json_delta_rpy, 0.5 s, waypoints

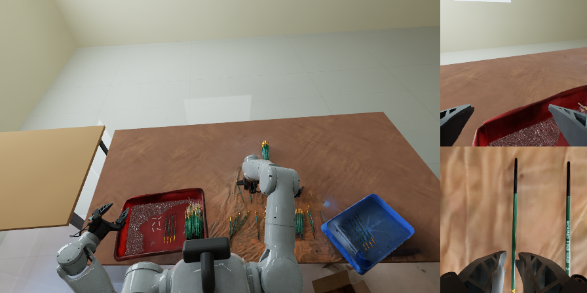R 517 -225 13, 9 -1 -100, -1 100 -1, 15. L 357 409 217, 89 -35 -28, -37 -93 -1, 79. Camera -120 -42 1152, 65 -3 -76, -8 -100 -3

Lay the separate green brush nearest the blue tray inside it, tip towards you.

{"right": {"position": {"x": 0.2, "y": 0.2, "z": 11.8}, "rotation": {"roll": -0.1, "pitch": 0.1, "yaw": 0.0}, "grip": 0.00}}
